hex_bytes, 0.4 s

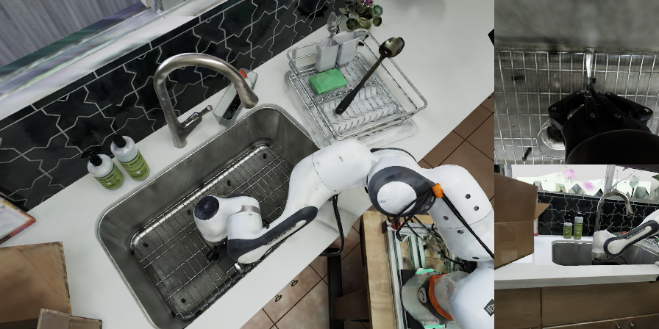R -56 1111 224, 12 98 -15, -76 0 -65, 5. Camera 1151, 1 89 46, 100 -1 0

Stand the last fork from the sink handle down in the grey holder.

81F7977606898EA6BDFFF
